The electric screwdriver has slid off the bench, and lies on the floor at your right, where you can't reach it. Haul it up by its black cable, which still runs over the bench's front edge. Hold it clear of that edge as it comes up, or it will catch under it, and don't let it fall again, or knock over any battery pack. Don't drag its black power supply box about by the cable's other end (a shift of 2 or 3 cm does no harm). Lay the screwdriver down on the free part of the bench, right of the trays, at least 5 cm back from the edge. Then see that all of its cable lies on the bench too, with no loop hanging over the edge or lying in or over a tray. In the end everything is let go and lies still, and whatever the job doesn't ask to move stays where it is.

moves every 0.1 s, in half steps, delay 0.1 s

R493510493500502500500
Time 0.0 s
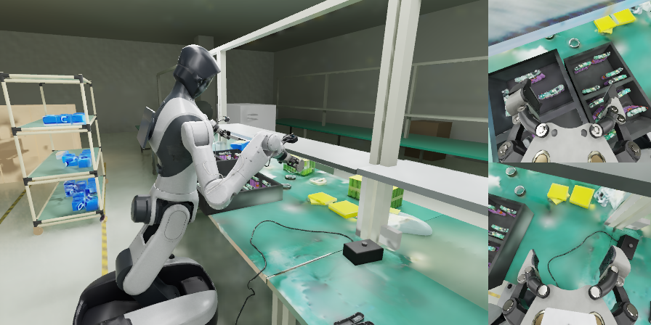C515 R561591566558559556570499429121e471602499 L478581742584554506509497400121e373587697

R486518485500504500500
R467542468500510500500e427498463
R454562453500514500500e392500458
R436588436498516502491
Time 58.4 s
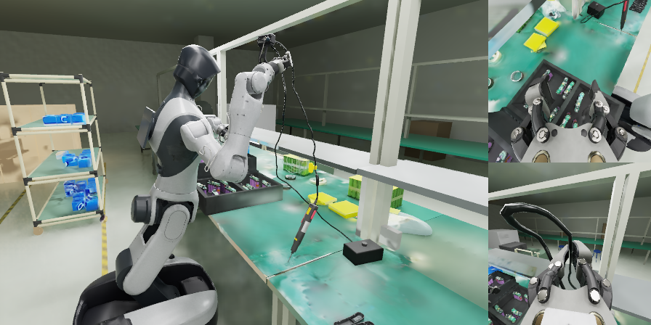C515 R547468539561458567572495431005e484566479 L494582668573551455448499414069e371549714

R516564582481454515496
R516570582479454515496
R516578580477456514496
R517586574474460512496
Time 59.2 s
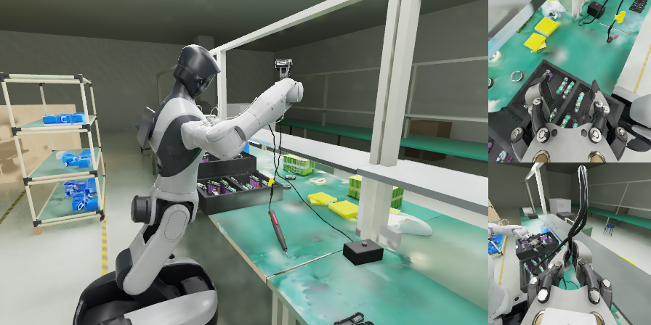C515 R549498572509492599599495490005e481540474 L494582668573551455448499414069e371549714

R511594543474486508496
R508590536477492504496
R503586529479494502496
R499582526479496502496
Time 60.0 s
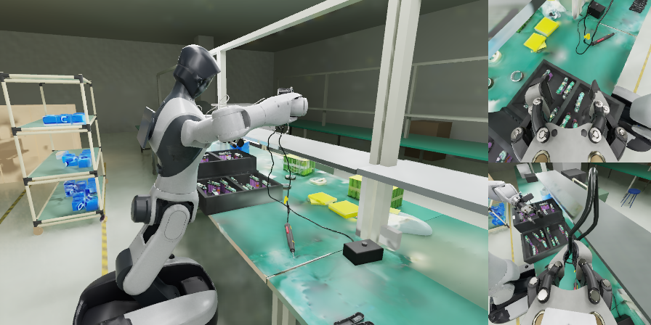C515 R552536585503528596600501497005e485529478 L494582668573551455448499414069e371549714

R494626501467530525496
R492632499467534527496
R495634495470536529496
R497638491474538532496
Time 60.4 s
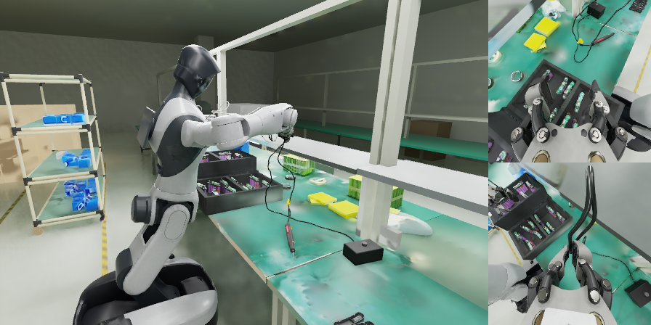C515 R552565584520554582593516466005e484534477 L494582668573551455448499414069e371549714

R502642486480540533496
R503646484484540532496
R505646481486540532496
R506648477488542534496
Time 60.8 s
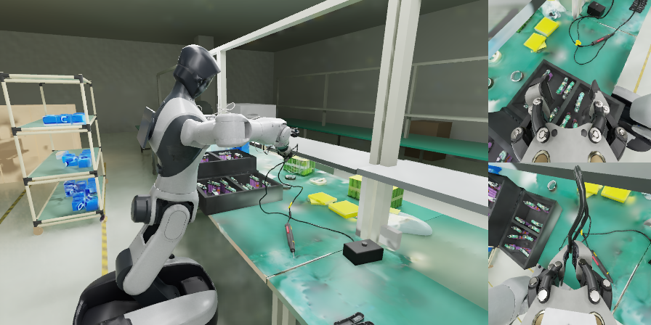C515 R555592581531567567572529438005e488533480 L494582668573551455448499414069e371549714

R513646474490544533496
R519642473490542531496
R530638471493542527496
R540634471496544524496
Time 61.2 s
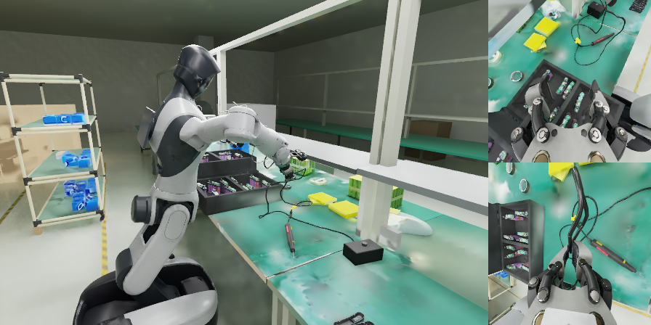C515 R560615576536575556545538419005e496530487 L494582668573551455448499414069e371549714

R546628470498544522496
R552624469501544518496
R554620469501542516496e547556555
R552618469501542516496
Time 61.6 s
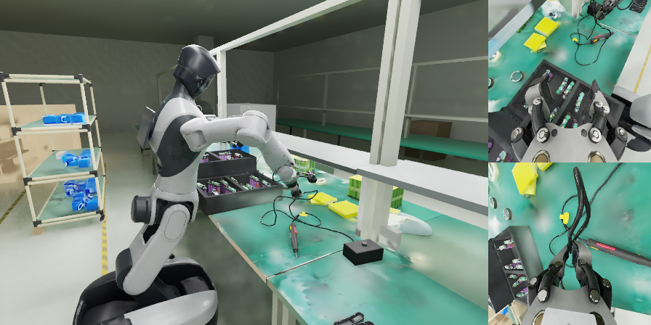C515 R573641570544580542507544410005e507537500 L494582668573551455448499414069e371549714

R550610468501538514496
R544604467500534512496
R539594466500528510496
R532588467500524510496e521546565
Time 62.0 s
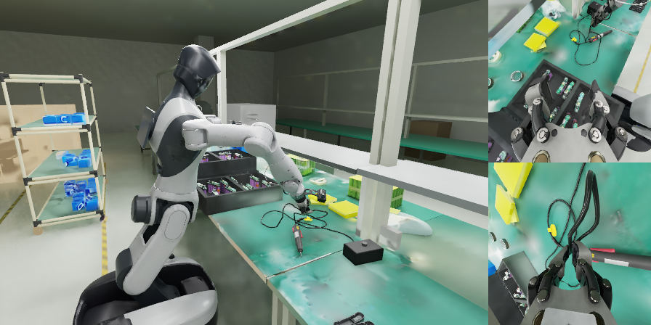C515 R583658565547582533482546413005e513547509 L494582668573551455448499414069e371549714

R526578470498520510496e517538562
R521566473495514507496
R510548479499510506496
R503534484
